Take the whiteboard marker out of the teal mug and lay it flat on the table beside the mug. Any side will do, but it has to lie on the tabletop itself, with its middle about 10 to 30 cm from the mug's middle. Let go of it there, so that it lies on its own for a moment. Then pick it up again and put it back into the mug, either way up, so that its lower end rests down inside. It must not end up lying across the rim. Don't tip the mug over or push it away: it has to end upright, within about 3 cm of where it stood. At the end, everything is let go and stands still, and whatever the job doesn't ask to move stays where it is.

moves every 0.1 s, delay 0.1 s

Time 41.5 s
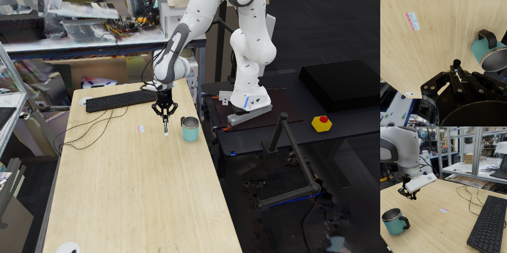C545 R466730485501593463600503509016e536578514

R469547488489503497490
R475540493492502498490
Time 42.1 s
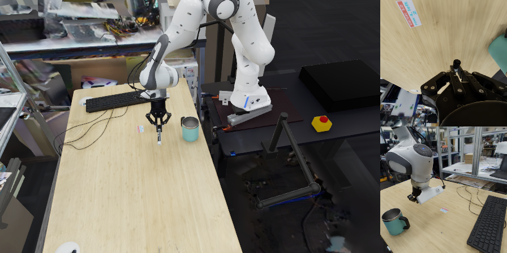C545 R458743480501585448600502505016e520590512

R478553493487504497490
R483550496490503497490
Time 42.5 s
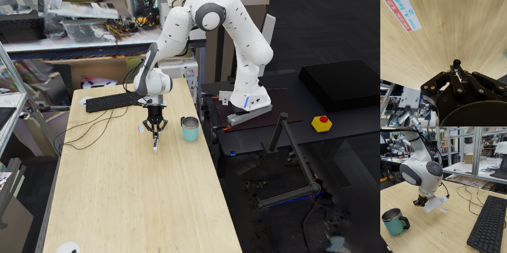C545 R453754479501580439600501502016e511600513

R496525498
R498517498
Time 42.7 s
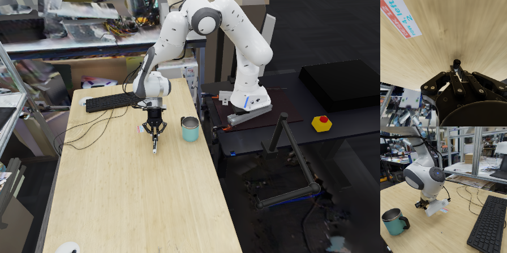C545 R452757479501579439600500502016e508603513

R498513499
R499511501499501499530
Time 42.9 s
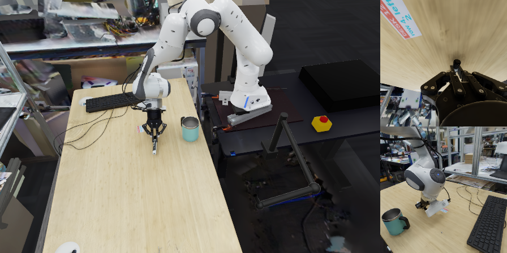C545 R452758478501579439600500503016e508604513

R500511502499501499530e492508509
R501512502500501499529
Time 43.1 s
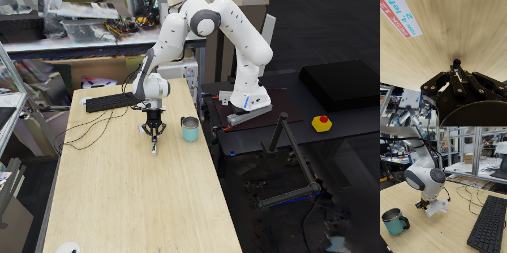C545 R452758478501579439600501503025e508604513

R502512503500501499521
R501512504501501499512
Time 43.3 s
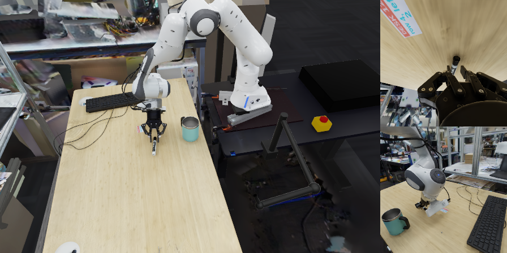C545 R452758477501578438600500502038e507604514

R500510504
R499506502
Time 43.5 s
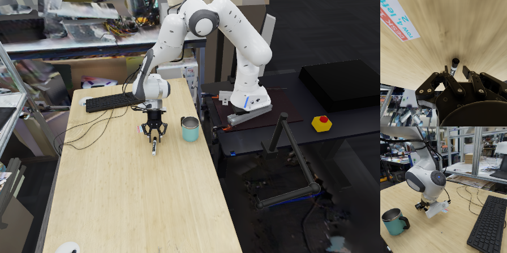C545 R452760478501578438600500502046e506605515

R499502500
hold
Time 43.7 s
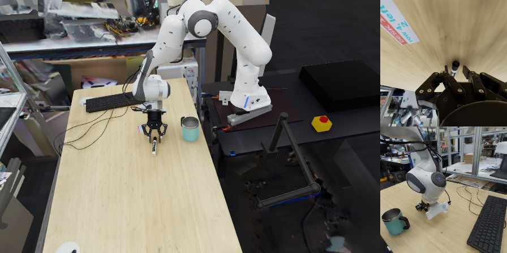C545 R452761478501578438600500501046e506606515

hold
R502499501
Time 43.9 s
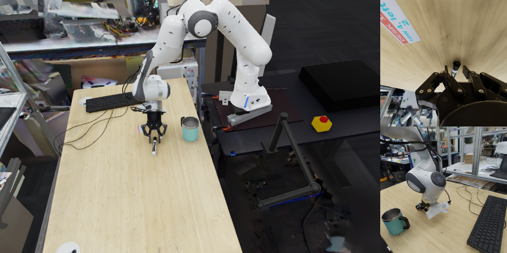C545 R451761478501579438600500501046e506606515

R502499501
R502499501
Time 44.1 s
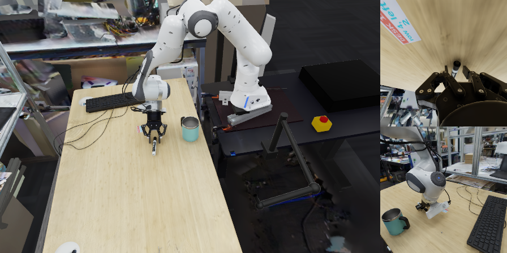C545 R451761478501579438600500501046e506606515

R502492501
R502485501
R502475501
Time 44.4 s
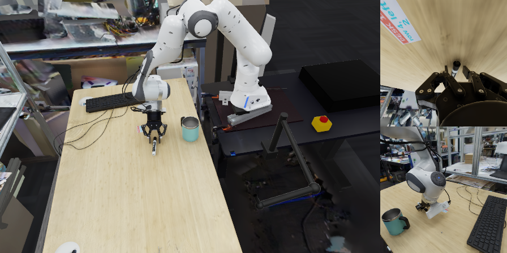C545 R451761478501579439600500502046e506606515

R502466501
R504464501
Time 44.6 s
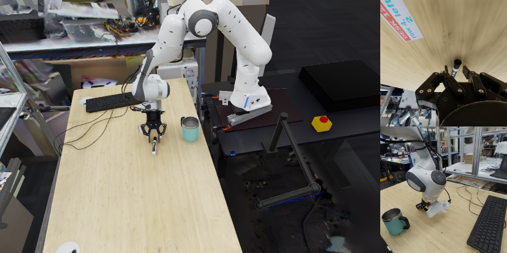C545 R450758478501579439600501503046e507604515

R506465502
R508474502
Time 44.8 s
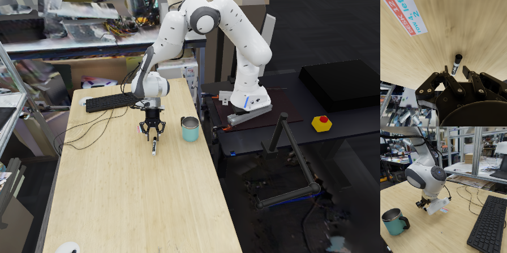C545 R450755478500579439600501503046e508602515

R510482502e511485505
R510489501e507490504
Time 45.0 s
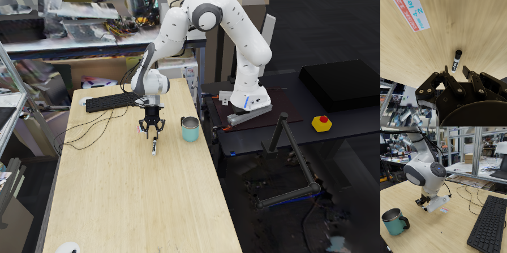C545 R450752478500579439600502502046e510600516

R509493501
R508494501
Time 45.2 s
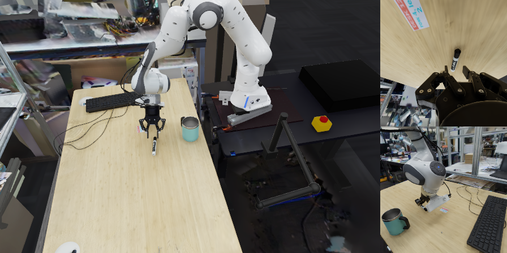C545 R450751478501579439600501503046e510599516

R506494501
R505494501
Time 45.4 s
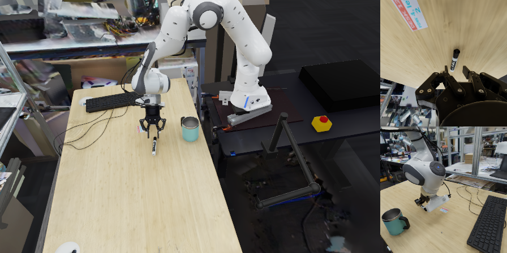C545 R451751478501579439600501502046e511599516

R503494500
R502496500
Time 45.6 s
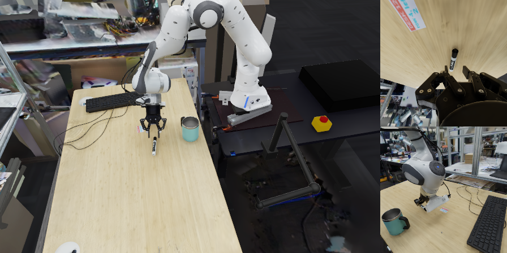C545 R452750479501579439600500502046e511598517

R501498499
hold
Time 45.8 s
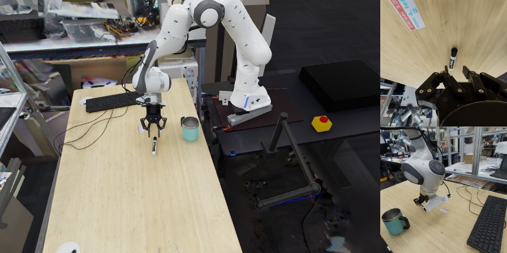C545 R452749479501579439600500501046e512597517

hold
hold
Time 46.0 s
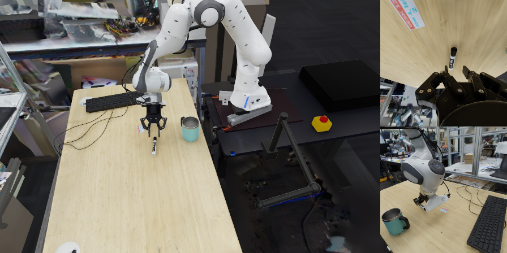C545 R452749478501579439600500501046e512597517

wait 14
R498500500
hold
hold
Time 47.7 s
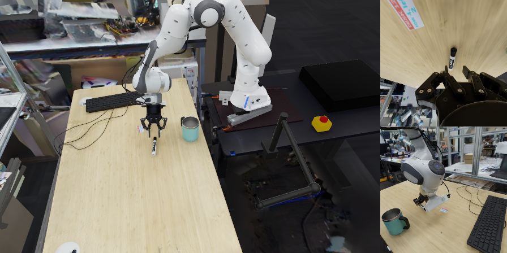C545 R452749478501579439600500501046e512597517

hold
hold
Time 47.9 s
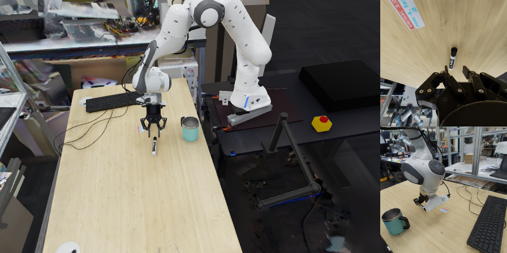C545 R452750478501579439600500501046e511598517

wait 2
R500509500
R499516500
R499518500
R498520500
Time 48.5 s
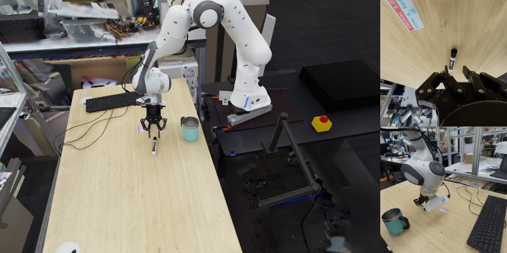C545 R452752478502579439600499501046e510599517

R497518499499499501500
R496516499
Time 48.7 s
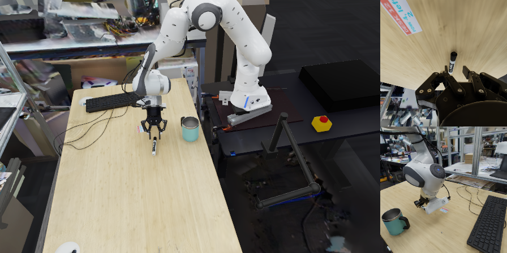C545 R453754479503579439600498502046e509601516

R495513498
R495511498
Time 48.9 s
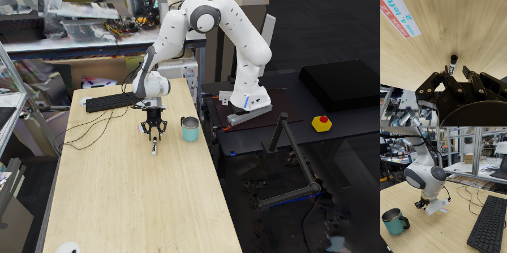C545 R452757479503579439600498502046e508603516

R496510498
R496509497e493508508
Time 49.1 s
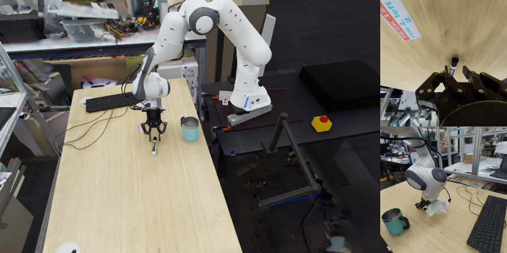C545 R452759479504580439600498503046e507604516

R497509497e493508509
R496506498
